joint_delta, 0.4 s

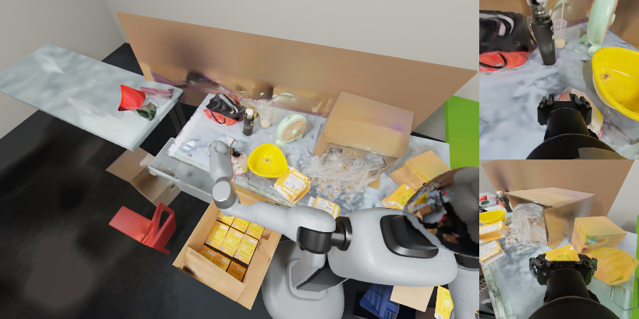R joints -109 64 85 112 14 -27 -65, 296 -466 173, 74 30 -60, 37 -93 -1, 102. L joints 31 -28 18 -50 -35 17 47, 589 528 43, 52 -29 -81, -55 -83 -5, 50. Camera -168 447 1224, 51 4 -86, 9 -100 0

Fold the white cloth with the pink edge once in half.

L462468525581540441558501
